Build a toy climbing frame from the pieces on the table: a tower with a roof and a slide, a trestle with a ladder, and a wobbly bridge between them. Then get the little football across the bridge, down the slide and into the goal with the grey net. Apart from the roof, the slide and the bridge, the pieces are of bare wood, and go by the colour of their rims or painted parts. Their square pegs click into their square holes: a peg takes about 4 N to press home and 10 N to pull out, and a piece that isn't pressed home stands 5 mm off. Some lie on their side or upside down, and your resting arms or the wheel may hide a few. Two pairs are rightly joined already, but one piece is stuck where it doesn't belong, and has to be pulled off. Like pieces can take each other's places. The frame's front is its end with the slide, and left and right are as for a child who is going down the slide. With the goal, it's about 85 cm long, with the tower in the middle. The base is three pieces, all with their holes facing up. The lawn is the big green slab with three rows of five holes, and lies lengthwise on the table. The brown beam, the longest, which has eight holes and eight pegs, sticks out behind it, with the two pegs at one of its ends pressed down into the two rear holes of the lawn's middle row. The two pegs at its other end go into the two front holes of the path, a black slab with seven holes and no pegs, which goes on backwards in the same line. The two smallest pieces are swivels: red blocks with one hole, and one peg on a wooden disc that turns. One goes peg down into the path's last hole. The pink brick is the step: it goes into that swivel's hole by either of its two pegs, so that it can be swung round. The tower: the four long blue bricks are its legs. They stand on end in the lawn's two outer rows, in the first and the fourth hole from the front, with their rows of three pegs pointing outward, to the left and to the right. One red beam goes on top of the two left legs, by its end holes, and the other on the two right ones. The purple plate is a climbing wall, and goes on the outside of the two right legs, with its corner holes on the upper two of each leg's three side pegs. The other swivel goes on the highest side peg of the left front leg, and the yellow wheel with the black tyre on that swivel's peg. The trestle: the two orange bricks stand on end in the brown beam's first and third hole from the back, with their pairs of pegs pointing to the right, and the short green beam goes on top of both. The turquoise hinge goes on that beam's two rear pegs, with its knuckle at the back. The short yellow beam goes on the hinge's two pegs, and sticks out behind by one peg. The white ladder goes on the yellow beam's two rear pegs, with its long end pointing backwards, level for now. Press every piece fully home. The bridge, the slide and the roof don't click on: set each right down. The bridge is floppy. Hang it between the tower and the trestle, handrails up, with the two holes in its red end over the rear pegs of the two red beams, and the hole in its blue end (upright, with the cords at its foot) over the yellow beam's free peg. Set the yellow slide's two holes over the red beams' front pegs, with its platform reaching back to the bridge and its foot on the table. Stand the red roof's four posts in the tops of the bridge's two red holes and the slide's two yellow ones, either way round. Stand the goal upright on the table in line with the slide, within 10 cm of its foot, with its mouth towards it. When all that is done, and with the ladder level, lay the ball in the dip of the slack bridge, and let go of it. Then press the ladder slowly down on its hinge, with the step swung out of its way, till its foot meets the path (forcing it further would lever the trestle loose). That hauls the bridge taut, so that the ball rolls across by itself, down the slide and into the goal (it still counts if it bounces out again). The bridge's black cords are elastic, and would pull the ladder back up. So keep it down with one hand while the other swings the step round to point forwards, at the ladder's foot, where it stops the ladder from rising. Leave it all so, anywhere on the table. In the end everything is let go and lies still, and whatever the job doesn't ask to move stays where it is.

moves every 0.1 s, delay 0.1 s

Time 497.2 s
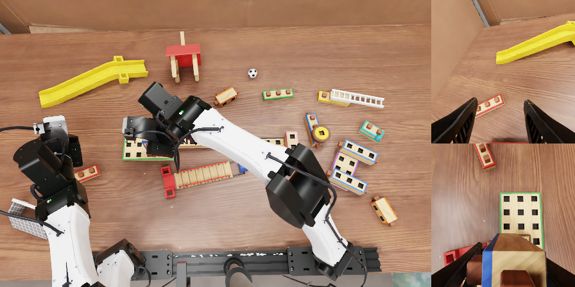C570 R456689318447585500499499600043 L398674319454550574588537530053

R507518500499500496490 L499503499
R508517499498501495490 L500502499
R508516499498501495490 L500502500
R508515499498501496490
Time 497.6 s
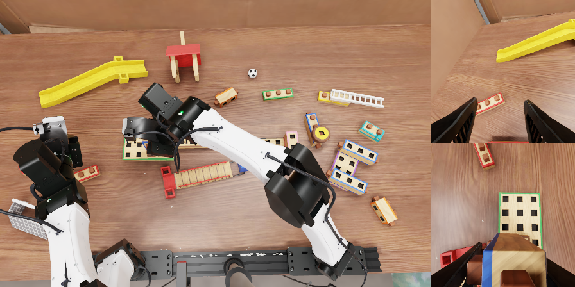C570 R456690318447585501498498600043 L397675319454551573588536530053

R507514499498501496490
R506513498498501496490
R505509498499500497490
R504506498
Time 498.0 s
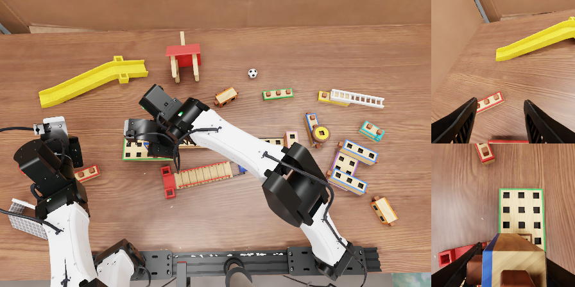C570 R457692318449586500499499600043 L397676319454551573588536530053

R502503499
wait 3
R499501499
R499503499
R498507498
R497511498
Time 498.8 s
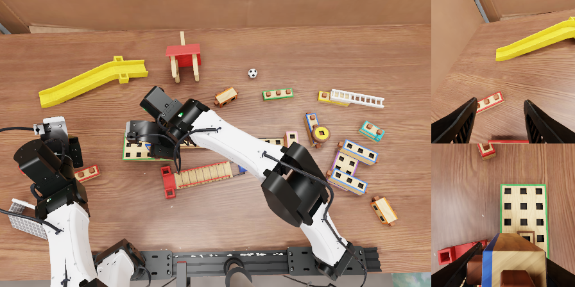C570 R458694317450587500498500600043 L397676319454551573588536530053

R497512499
R496512498
R497509498
R497506499
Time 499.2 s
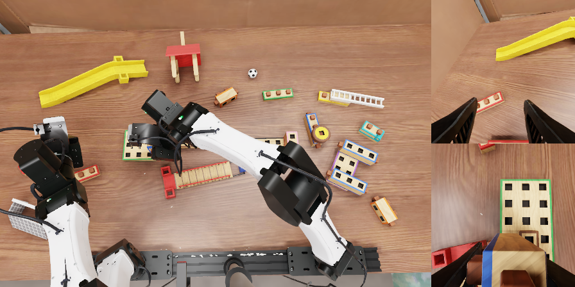C570 R458698317451587500499500600043 L397676319454551573588536530053

R496503499
R496501499
R496500499
R496499499
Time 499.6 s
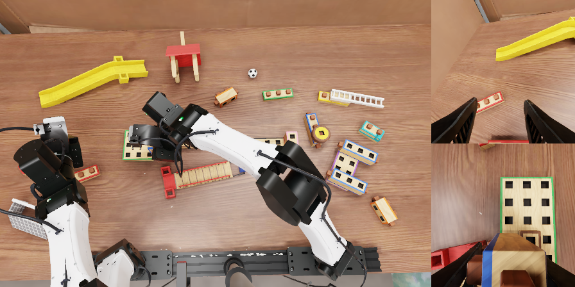C570 R458699317451587499499500600043 L397676319454551573588536530053

R496498499
R496499499
R496499499
R498499498
R498500498
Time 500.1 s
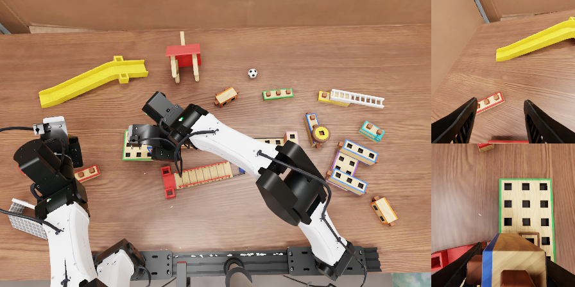C570 R457699317450587500498499600043 L397675319454551573588536530053

R499500498
hold
hold
hold
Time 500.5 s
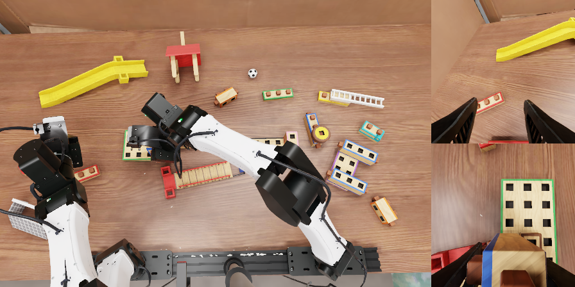C570 R457700317450587500498499600043 L397675319454551573588536530053

hold
R501499503
R502499505
R502498506
R501498507
R501498507
R501498506
R501498506
R500498506
R500498506
R500497504
R500498504
R500498503
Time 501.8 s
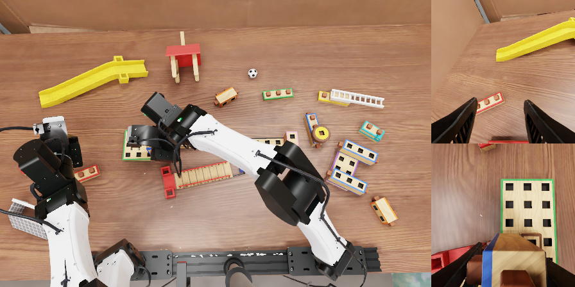C570 R457700317450587499498500600043 L397675319454551573588536530053

R500498503
R500498502
R499498501
R499498500
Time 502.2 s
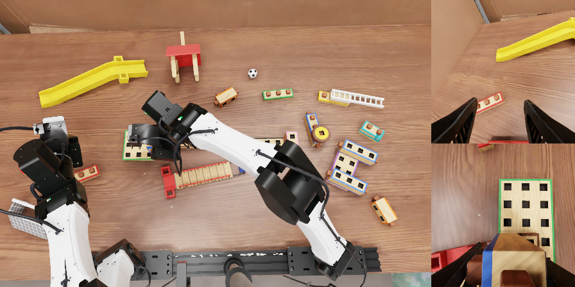C570 R457700318450587499498500600043 L397675319454551573588536530053

R499498499
R499497499
R499498499
R499498499
R499498499
R500498500
R500498500
R500498500
R500498500
R500498500
R500498500
R500498500
R500498500
R499497500500500501490
R499497500
R499496501
R498496501500500502490
R498495500
R498496500
R499496500
R499496500
R499496500
R499496500
R500497500
R500497500
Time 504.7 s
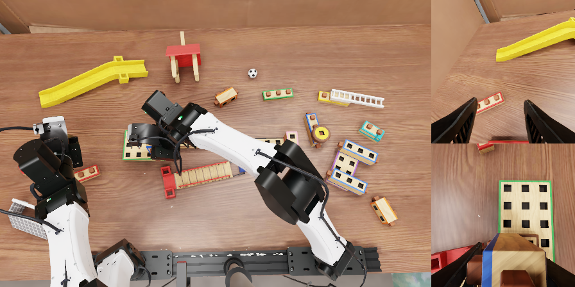C570 R457699318449586499498500600043 L397675319454551573588536530053

R501497500
R501498500
R501498500
R501498500
R501498500
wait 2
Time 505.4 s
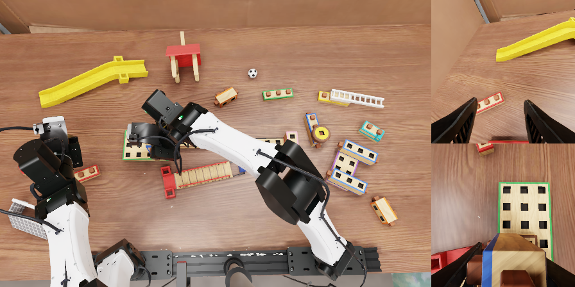C570 R456698318449586499498499600043 L397675319454551573588536530053

hold
R501502499
R501502499
hold
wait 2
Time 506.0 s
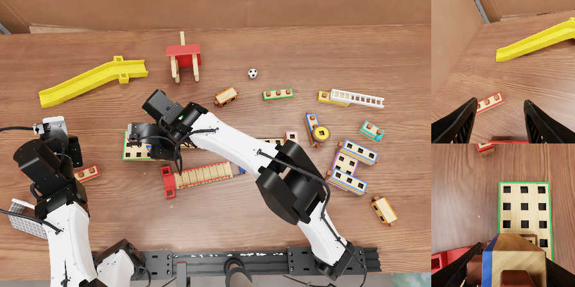C570 R457699318449586499498500600043 L397675319454551573588536530053

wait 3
R499500498
R498500497
R498500496
R499501497
R500501498
hold
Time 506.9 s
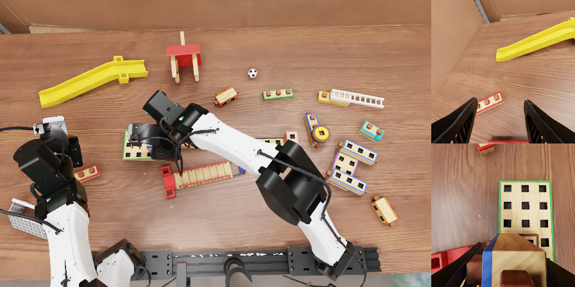C570 R457699318449586499498500600043 L397675319454551573588536530053

hold
hold
hold
R499500500
R500501500500500499490
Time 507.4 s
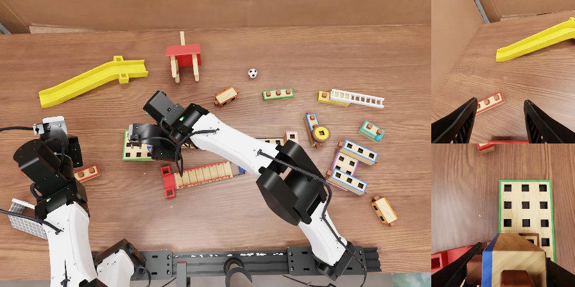C570 R457699318449586499498500600043 L397675319454551573588536530053

hold
R499501501
hold
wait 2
R498500502
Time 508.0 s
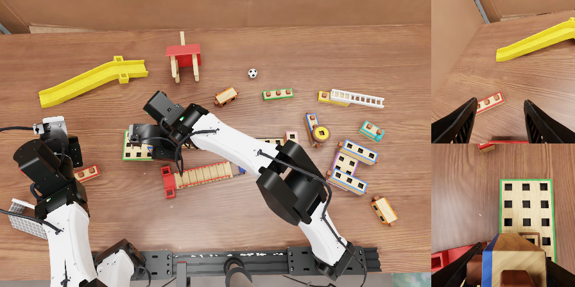C570 R458699317449586499499500600043 L397675319454551573588536530053

R498500502
R498501501
R499503500
R500503500
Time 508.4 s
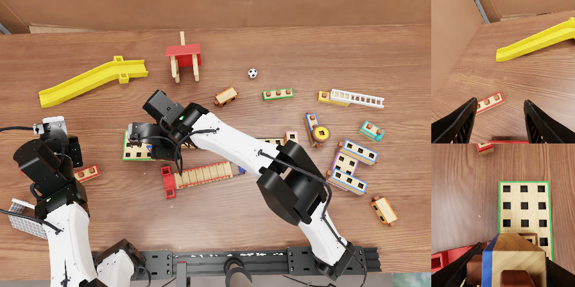C570 R457698318449586500499499600043 L397675319454551573588536530053

R500504499
R500504499
R500504499
R500504499
R500504499
R500504499
R500504500
R500504500
R500503500
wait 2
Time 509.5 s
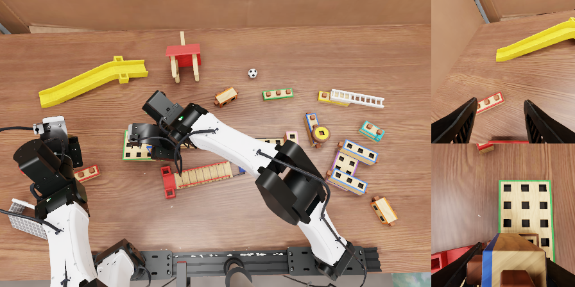C570 R457699318449586499499500600043 L397675319454551573588536530053

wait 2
R499500500
R499501500
R500503500
R500504500
R500505500
R500505500
R500505500
R500505500
R501505500
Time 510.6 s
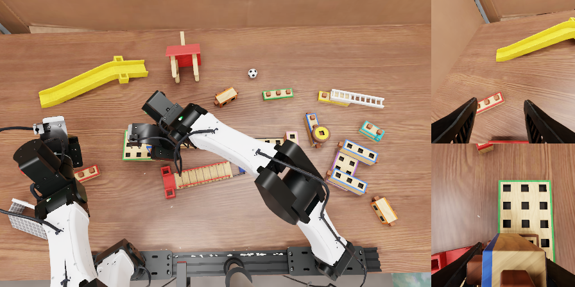C570 R457700318449586500499500600043 L397675319454551573588536530053

R501505499
R501505499
R501505499
R502505499
R502505499
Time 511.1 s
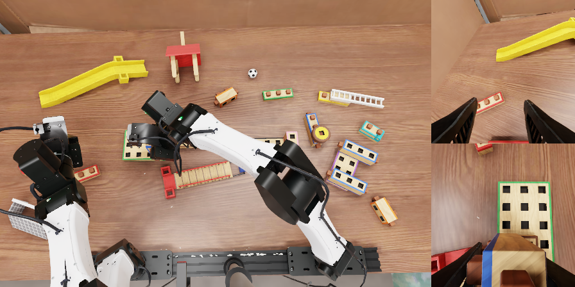C570 R456700318449586500499499600043 L397675319454551573588536530053

R503505499
R503505499
R503505498
R503504498
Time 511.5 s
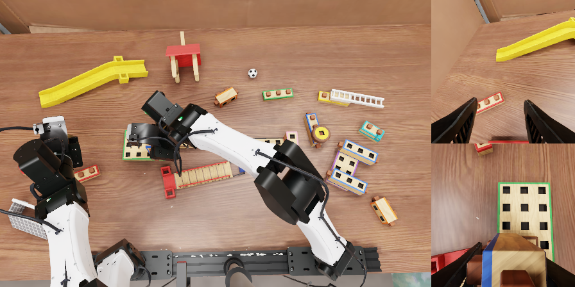C570 R456700318448585500498499600043 L397675319454551573588536530053

R504504498
R504504498
R503501499
R503497500
R504497500
R504496500
R504496501
R504496501
R504496501
R504496501
R504496501
R504496501
R502496501
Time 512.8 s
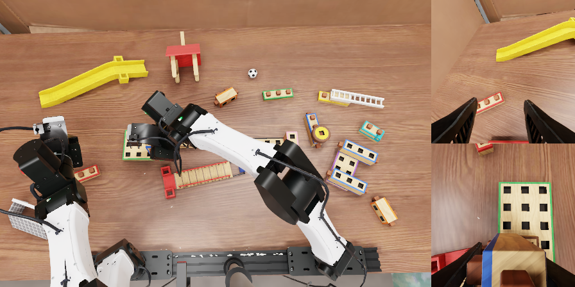C570 R456700318449586499498500600043 L397675319454551573588536530053

R501496501
R500496501
R500496501
R499496501
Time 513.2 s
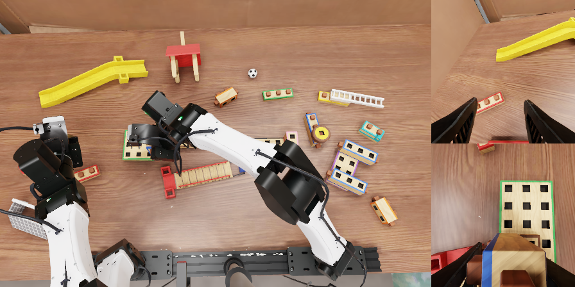C570 R457700318449586499498500600043 L397675319454551573588536530053

R499497501
R499498502501501500490
R500499502
R501498503
R502498504500502499490
R501498503
R500498504
R498498504
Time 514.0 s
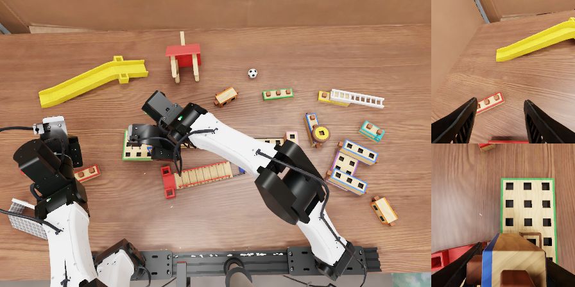C570 R457700317450587498498501600043 L397675319454551573588536530053

R498498504
R498498504
R498498504
R499499504
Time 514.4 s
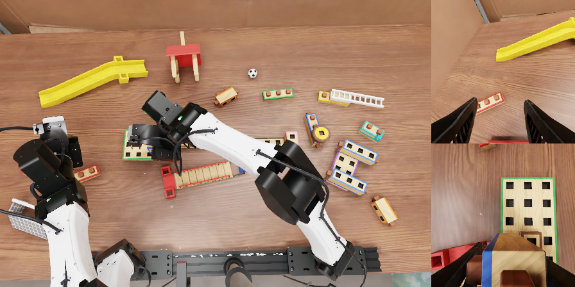C570 R458700317451587498498501600043 L397675319454551573588536530053

R498499504
R498498503
R498499503
R498499502
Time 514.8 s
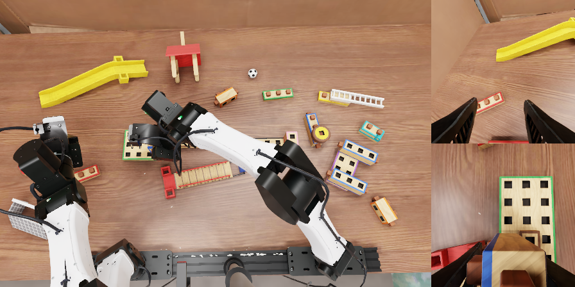C570 R458699318452587500499500600043 L397675319454551573588536530053

R498499501
R498500500
R498501499
R498501499
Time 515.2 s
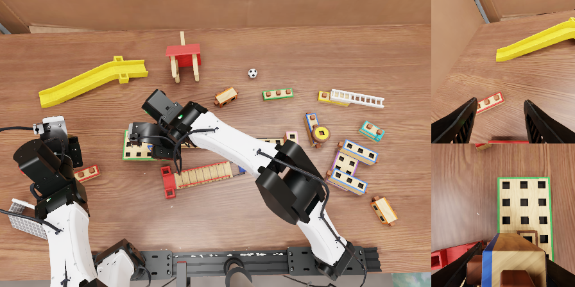C570 R458699318451587500500500600043 L397675319454551573588536530053

R498501499
R498501499
R498501499
hold
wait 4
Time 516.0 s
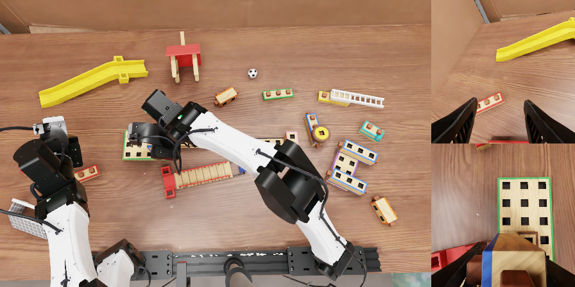C570 R457699318451587500500500600043 L397675319454551573588536530053

hold
R499499500500499501490
hold
R498499499501499502490
hold
R501501498
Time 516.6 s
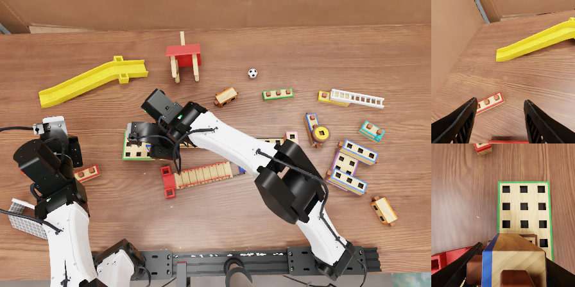C570 R456699319449586500499500600043 L397675319454551573588536530053

R504502497
R504502497
R504502497
R504502497
R504502498
R503500500
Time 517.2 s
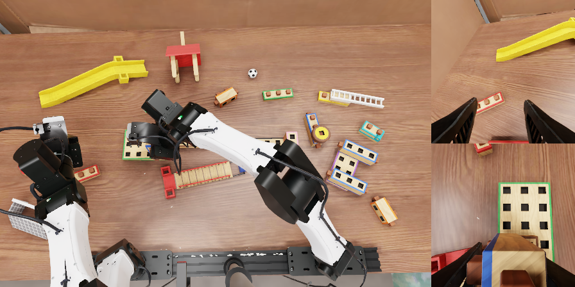C570 R456700318449586499499500600043 L397675319454551573588536530053

R502498500
R501498500
R501498500
R502498501
R502498501
R501498500
R500498500
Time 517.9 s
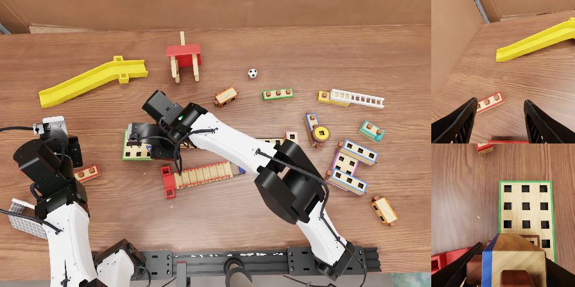C570 R457700318449586499499500600043 L397675319454551573588536530053

R501498501
R501498501
R500498501
R500498501
R500498501
R500498501
R499498500
R499498500
R499498500
R499498501
R499498500
R499499500
R499500500
R500501500
R500502499
R499503499
R499504499
R499505500
R500505500
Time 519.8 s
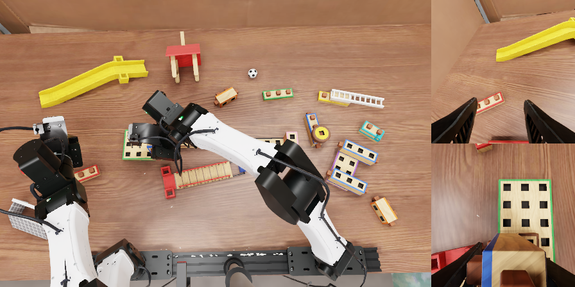C570 R457700318449586500499499600043 L397675319454551573588536530053

R500505500
R500505499
R500504499
R500504499
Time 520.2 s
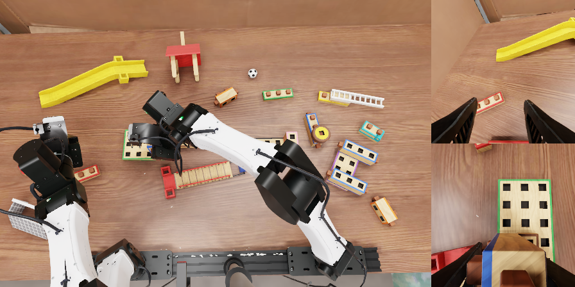C570 R457700318449586500499499600043 L397675319454551573588536530053

R499503499
R499502498
R499502498
R500502499
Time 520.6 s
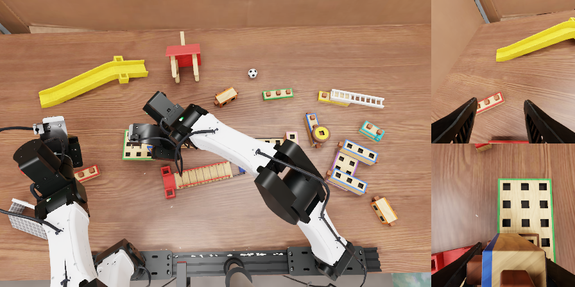C570 R457701318449586500499499600043 L397675319454551573588536530053

hold
hold
R501505499500500499490
R503509500
R510520497498501494490
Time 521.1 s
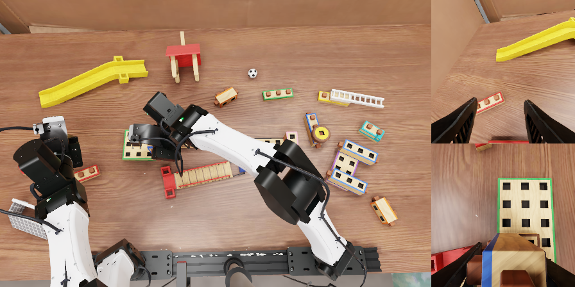C570 R457701318449586500499499600043 L397675319454551573588536530053

R517531494497502490490
R523542491495502486490
R531552489494502482490
R536560486492503479490
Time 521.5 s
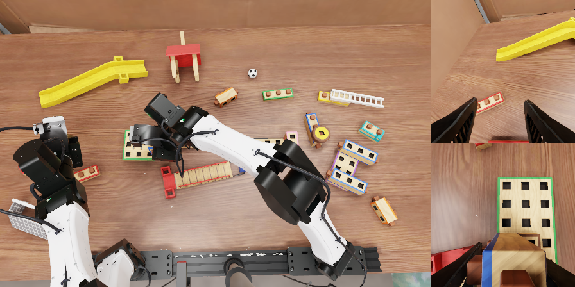C570 R458702318449586500499499600043 L397675319454551573588536530053

R542568484491503476490
R547574482491503474490
R551579480490503472490
R550577480490503472490
R549577481490503473490
R549577481490503473490
R549577480490503473490
R532555487493503481490
R516533495496502489490
R505515499499501495490
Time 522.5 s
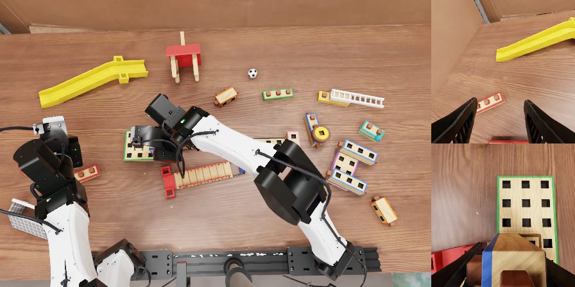C570 R458702318450586500499499600043 L397675319454551573588536530053

R496499503500500501490
R495496503
R496493502500500501490
R496493502
R496494503
R496494503
R495494502
R495494502
R496494503
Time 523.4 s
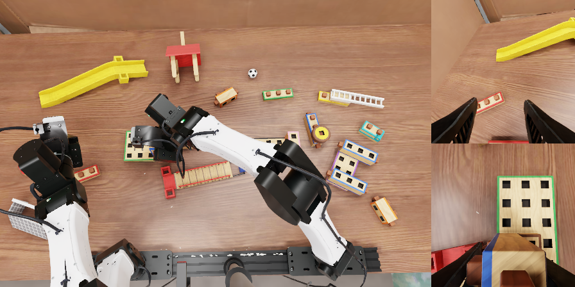C570 R458702318450587500499499600043 L397675319454551573588536530053

R495494503
R495495504
R496497503
R497500502
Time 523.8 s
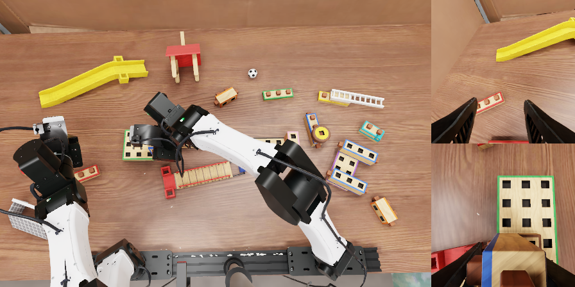C570 R457700318449586500498499600043 L397675319454551573588536530053

R499502501
R499502501
R500503500
R500503500
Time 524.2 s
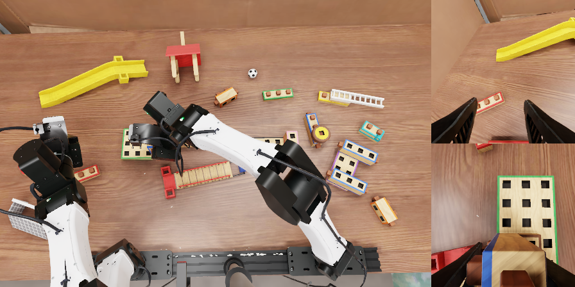C570 R457700318449586500498499600043 L397675319454551573588536530053

R500503500
hold
hold
hold
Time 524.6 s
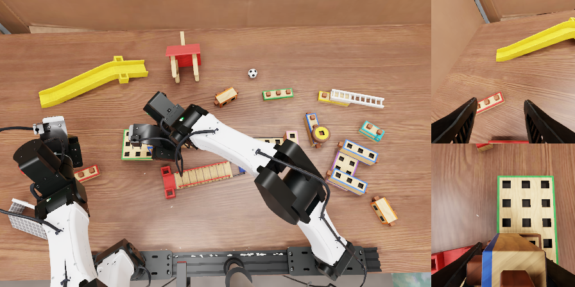C570 R457701318449586500498499600043 L397675319454551573588536530053

hold
hold
R499500500
R499501501
R500502501
R500502501
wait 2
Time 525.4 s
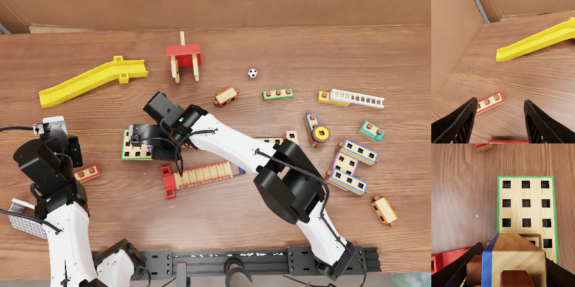C570 R457701318449586500498499600043 L397675319454551573588536530053

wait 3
R501502500
R501502500
R501502500500501500523
R501502500500501500523
R502503499500500499520
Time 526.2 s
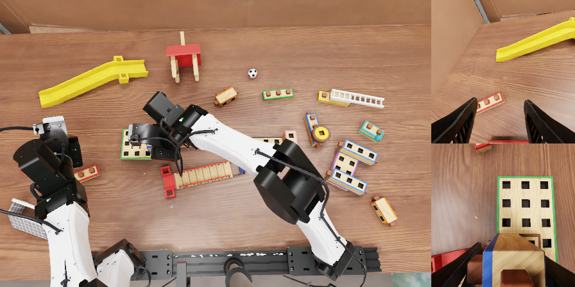C570 R456701319448585501499498600054 L397675319454551573588536530053

R504504497
R504504497
R504504498
R504501498
